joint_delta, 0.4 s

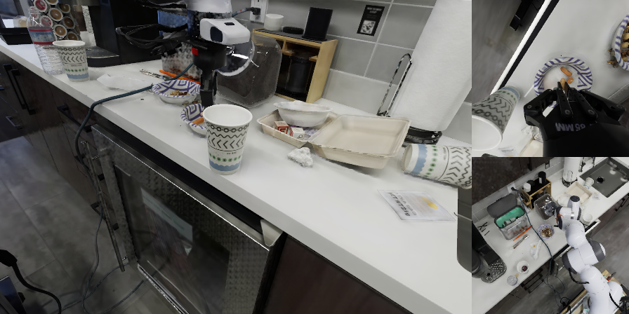R joints 11 39 -45 -98 34 126 3, 600 -301 45, 3 0 -100, 78 63 2, 13. Camera 200 -692 299, 67 49 -56, 64 -77 9

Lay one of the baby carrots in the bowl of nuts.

R591436515494414466465487
